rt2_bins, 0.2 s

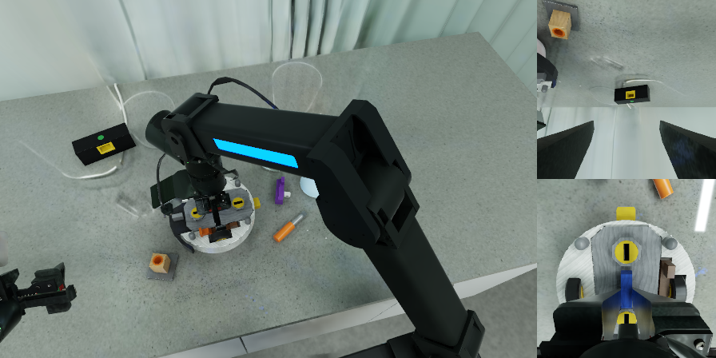R 348 29 110, -1 1 -100, -100 -1 1, 12. L 250 294 217, 72 -11 -69, 12 99 -2, 64. Camera 28 15 713, 50 -15 -85, -26 -96 1

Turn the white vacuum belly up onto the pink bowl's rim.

0 128 128 129 128 128 128 255 128 128 128 128 129 128 59
